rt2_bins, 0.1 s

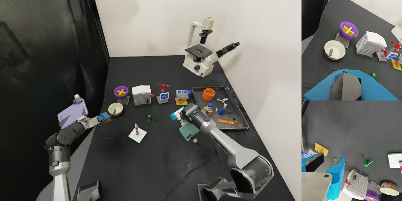R 394 -154 150, 56 -2 -83, -45 83 -32, 40. L 334 255 254, 84 -17 -52, 10 -88 45, 40. Camera -112 -6 858, 66 1 -75, 1 -100 -1

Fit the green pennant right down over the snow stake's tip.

0 130 138 123 132 126 118 186 128 128 128 128 127 128 186
